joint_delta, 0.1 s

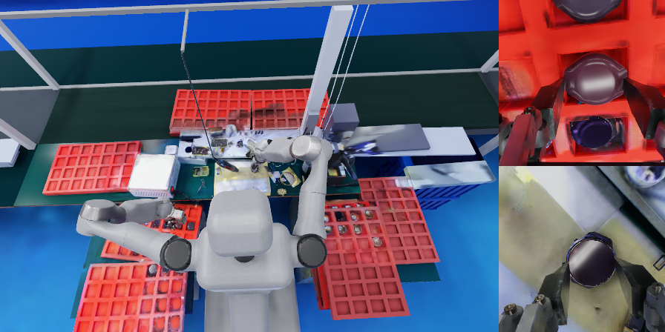R joints -135 -79 60 78 120 -28 -4, 560 -59 171, 17 15 -97, 77 -64 3, 42. L joints 147 24 -58 -102 -9 13 28, 273 403 49, 0 -1 -100, -97 23 0, 51. Camera -148 -28 1544, 46 0 -89, -3 -100 -2

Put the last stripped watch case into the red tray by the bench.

R500500500500500500500513 L500498500501500494500513
